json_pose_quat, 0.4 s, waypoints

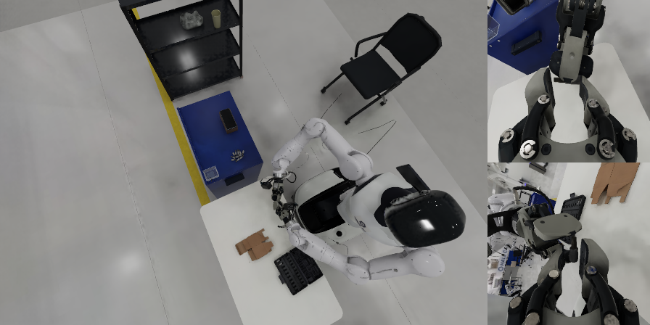R 368 -300 189, 53 81 -26, 29 -46 -84, 19. L 375 -284 190, -5 -94 -35, -88 21 -42, 32. Camera 641 -246 1531, -15 -27 -95, -88 48 0
{"right": {"position": [0.368, -0.300, 0.189], "rotation": [0.519, -0.792, 0.024, -0.321], "gripper": 0.019}, "left": {"position": [0.375, -0.284, 0.190], "rotation": [0.311, 0.411, -0.712, 0.477], "gripper": 0.032}}

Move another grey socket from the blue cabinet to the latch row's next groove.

{"right": {"position": [0.358, -0.326, 0.197], "rotation": [0.520, -0.789, 0.053, -0.323], "gripper": 0.020}, "left": {"position": [0.374, -0.276, 0.193], "rotation": [0.311, 0.410, -0.712, 0.478], "gripper": 0.021}}
